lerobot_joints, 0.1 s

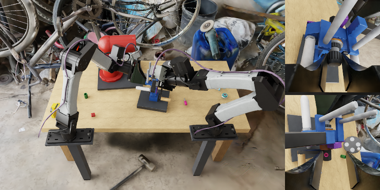R joints 54 57 29 -3 9 -40, 221 -106 598, 62 60 -50, 74 -25 62, 47. L joints -32 118 61 22 74 9, 265 -26 545, -31 -94 -16, -88 23 41, 28. Camera -578 26 1402, 66 -3 -75, -4 -100 0
{"right_j1.pos": 54.4, "right_j2.pos": 56.7, "right_j3.pos": 29.2, "right_j4.pos": -3.1, "right_j5.pos": 9.1, "right_j6.pos": -40.5, "right_grip.pos": 54, "left_j1.pos": -32.2, "left_j2.pos": 117.8, "left_j3.pos": 61.3, "left_j4.pos": 22.2, "left_j5.pos": 73.7, "left_j6.pos": 8.7, "left_grip.pos": 32}

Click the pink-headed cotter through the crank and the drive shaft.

{"right_j1.pos": 52.9, "right_j2.pos": 55.4, "right_j3.pos": 31.1, "right_j4.pos": -15.7, "right_j5.pos": 10.4, "right_j6.pos": -34.1, "right_grip.pos": 48, "left_j1.pos": -32.5, "left_j2.pos": 118.0, "left_j3.pos": 61.2, "left_j4.pos": 22.8, "left_j5.pos": 73.8, "left_j6.pos": 9.0, "left_grip.pos": 0}
